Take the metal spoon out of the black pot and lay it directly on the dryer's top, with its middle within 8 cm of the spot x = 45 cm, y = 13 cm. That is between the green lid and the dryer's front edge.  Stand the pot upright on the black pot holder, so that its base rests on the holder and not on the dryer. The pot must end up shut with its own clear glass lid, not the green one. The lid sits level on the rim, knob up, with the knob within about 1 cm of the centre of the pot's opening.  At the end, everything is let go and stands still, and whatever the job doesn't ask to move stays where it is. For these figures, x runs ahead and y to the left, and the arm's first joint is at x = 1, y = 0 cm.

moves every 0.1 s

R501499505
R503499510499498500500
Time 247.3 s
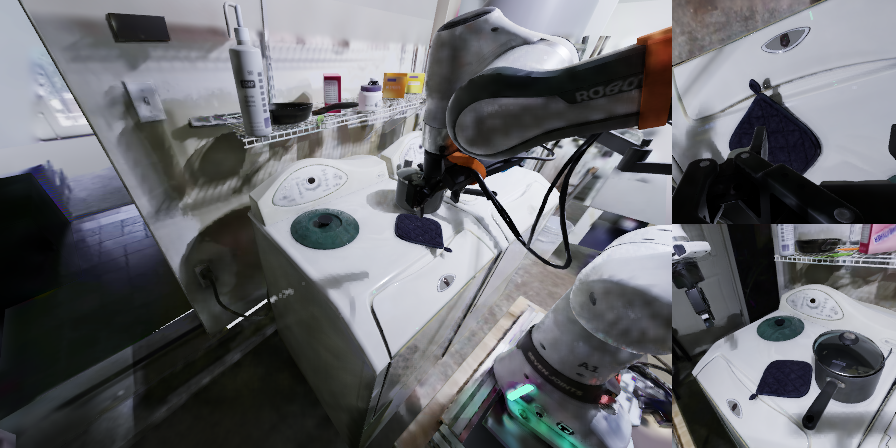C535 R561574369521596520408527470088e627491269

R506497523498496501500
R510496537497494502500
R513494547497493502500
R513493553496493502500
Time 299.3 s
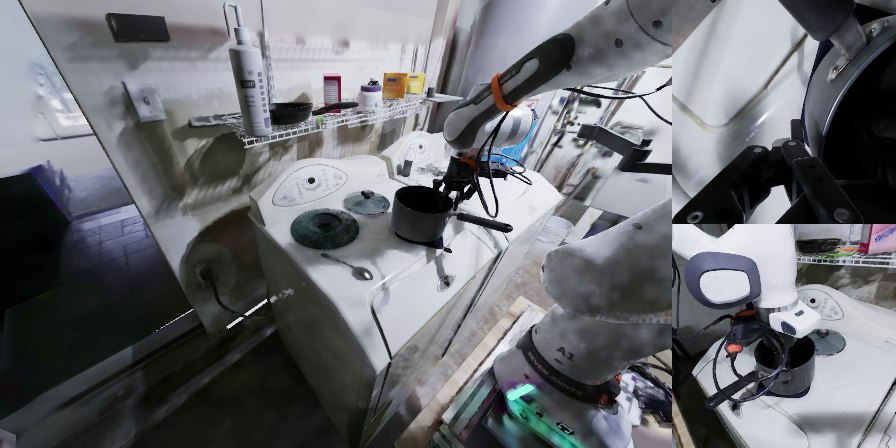C535 R593602417499600500400499503040e607479313

R503504497
R503501500
R503500502
R502499502
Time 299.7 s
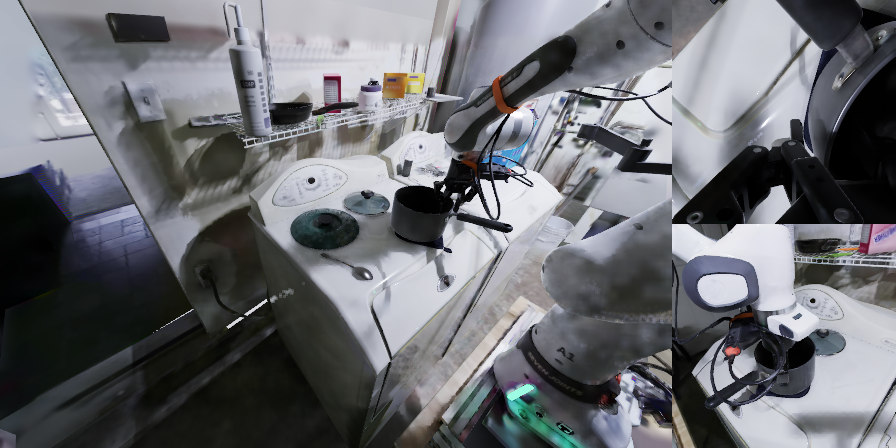C535 R594603415500600500400500504041e608479312

hold
hold
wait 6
R500494500
R500488500
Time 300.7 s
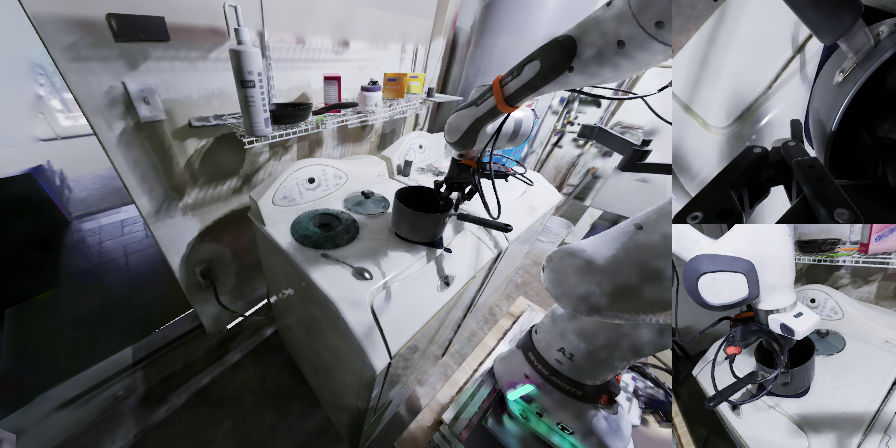C535 R594602416500600501400500503041e608479312

R495475503
R490464504
R478459512499499500509
R467459519499498500509
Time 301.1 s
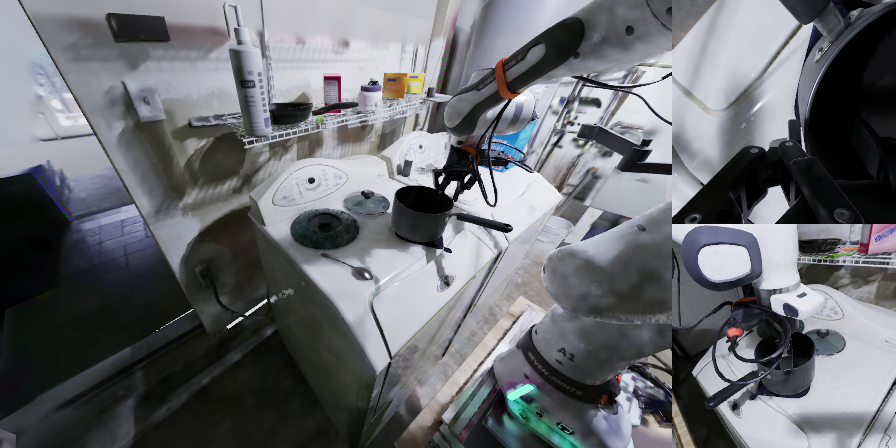C535 R590593420500600502400500503047e608479311

R460471524498496500514
R458483526497495500508
R458494528497494500505
R459502530496493500507
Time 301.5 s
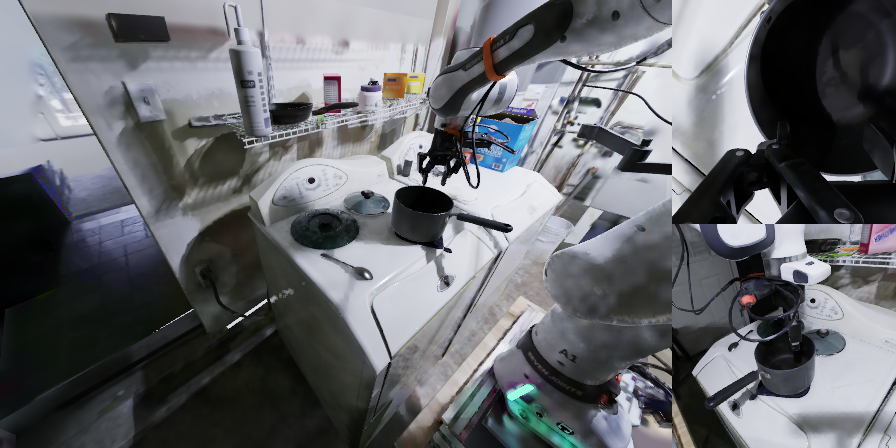C535 R578585427500600503400500498058e606480315

R460506531496492500507
R459507532496492500507
R470506524496494500500
R469506524496494500508
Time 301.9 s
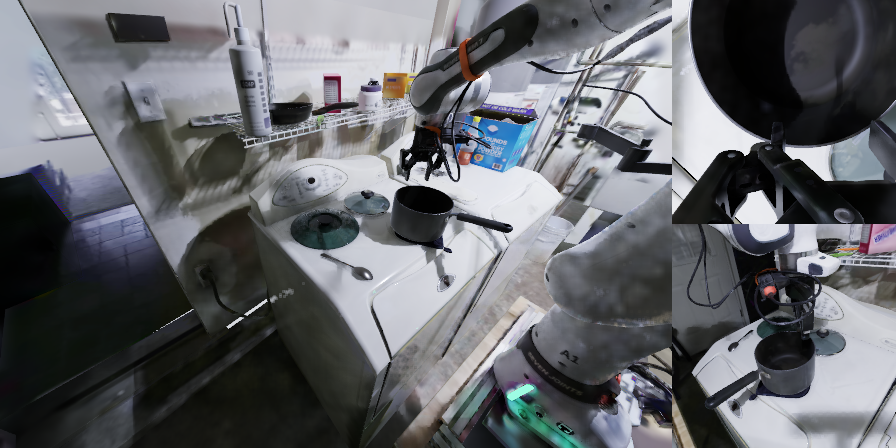C535 R567585435500600503400500491066e604482325

R468505525497493499508
R462504528497492499505
R470504521497494500500
R468505523497494500507
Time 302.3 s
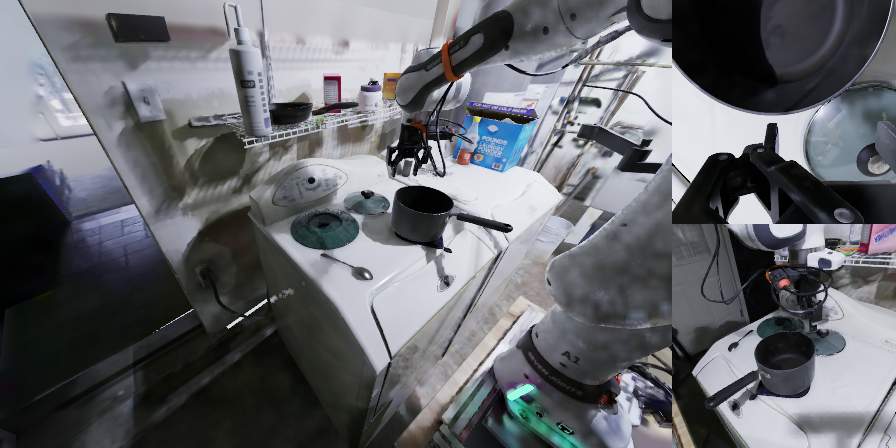C535 R558585441500600503401500484074e602484333

R467505525497493500507
R462504528497492500505
R469505522496493500500
R468509523496493500506
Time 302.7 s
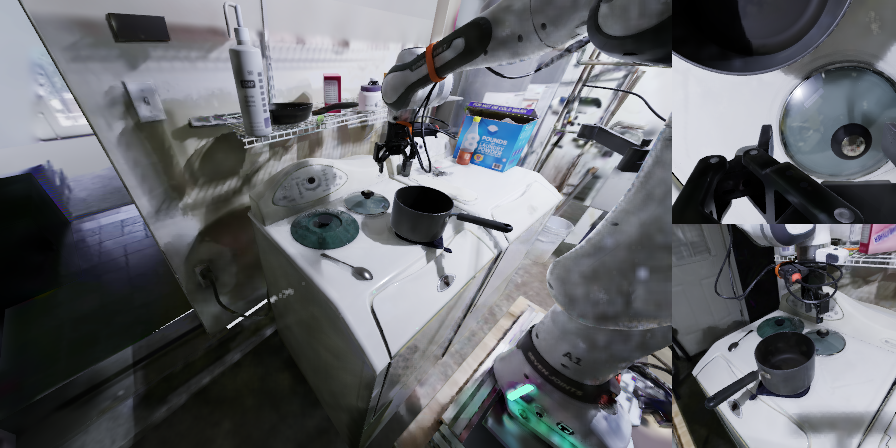C535 R549585448500600503403501478081e599488341

R468512525496493500506
R466513526497493500500
R472511521497494500500
R476514518497495500500
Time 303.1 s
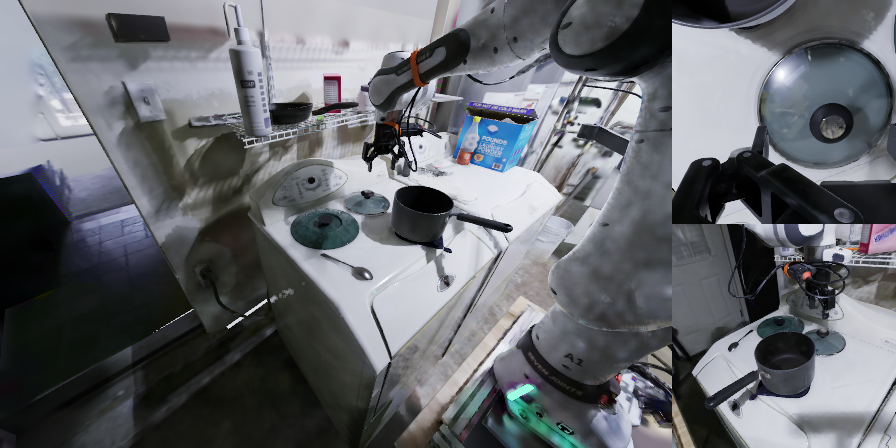C535 R541587454500600503404501473086e596492349

R480515515497496500500
R483515513497497501500
R484515510497497501500
R486514508497498500500
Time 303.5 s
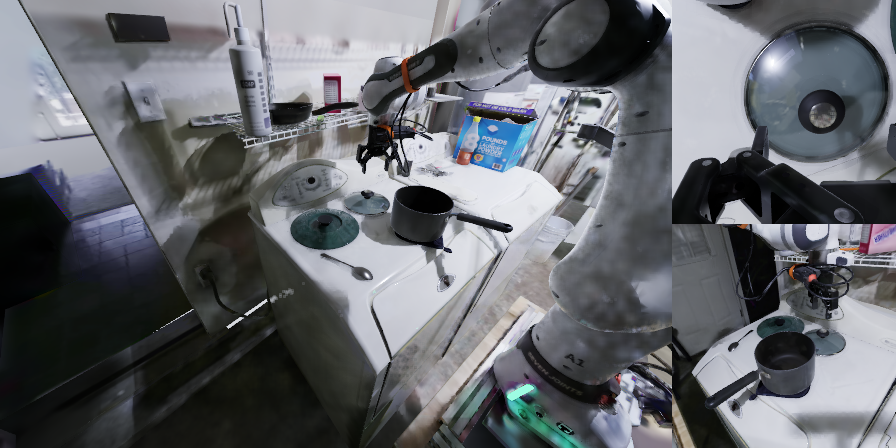C535 R536591458500600502404501471086e593496354

R489511506497498500500
R490511505497498500500
R492511504497499500500
R493511503
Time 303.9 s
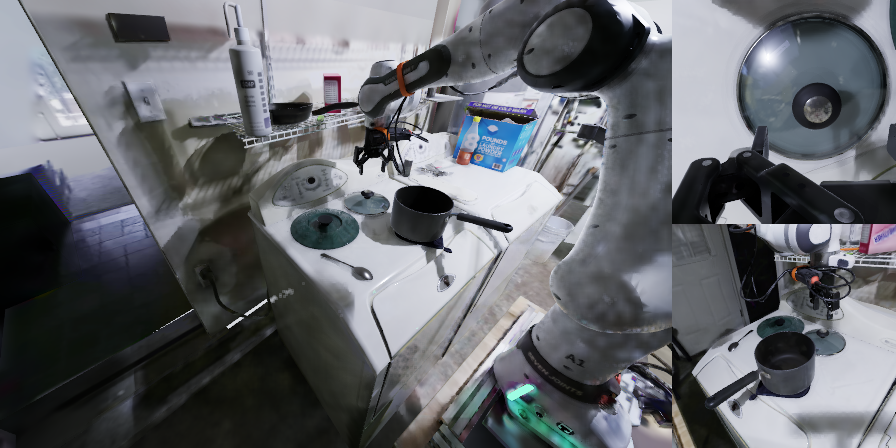C535 R534593459500600502405501470086e592498356

R493512503
R494511502
R495509500
R496507500
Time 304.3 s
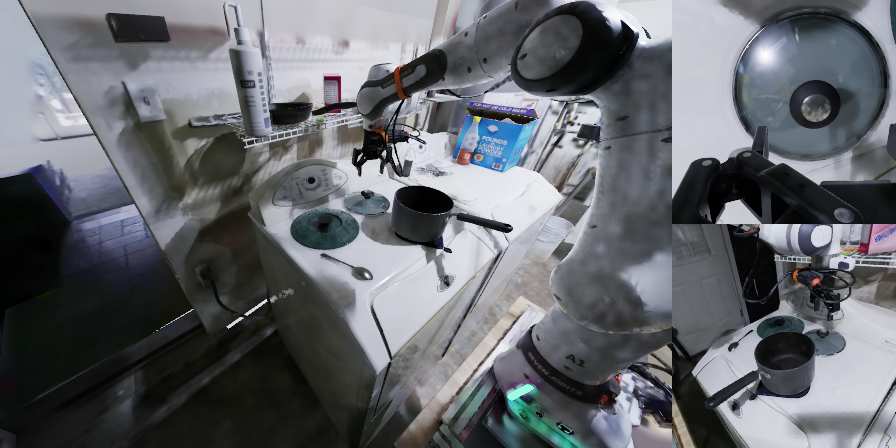C535 R533594460500600502405501469086e592500358

R497505499
R497504499
R497505498
R497505499
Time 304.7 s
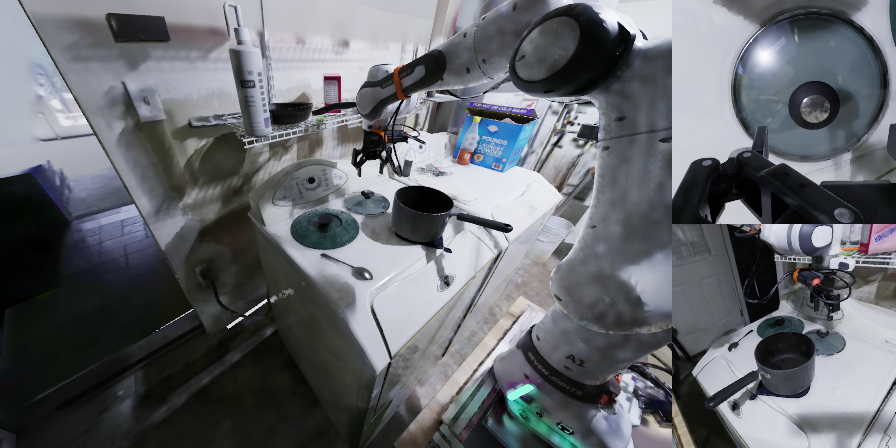C535 R533595460500600501405501469086e591500358

R498504499
hold
hold
hold
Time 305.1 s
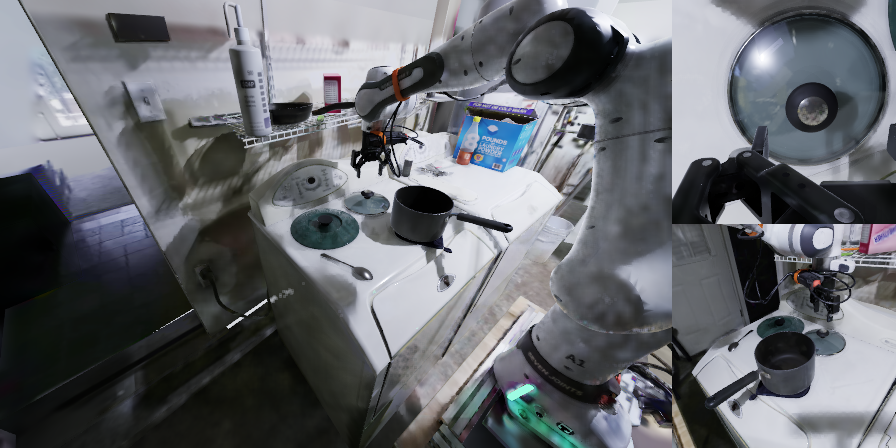C535 R532596460500600500405500469086e591501359

hold
hold
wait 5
R500508500
R500516501
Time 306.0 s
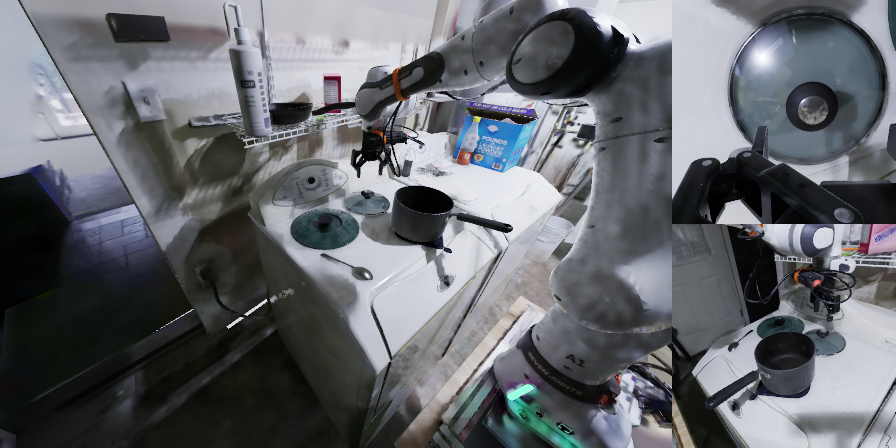C535 R532596460500600500405500469086e591501359

R499530503500499500492
R498543505501499500492
R498543507502500501495
R498543507
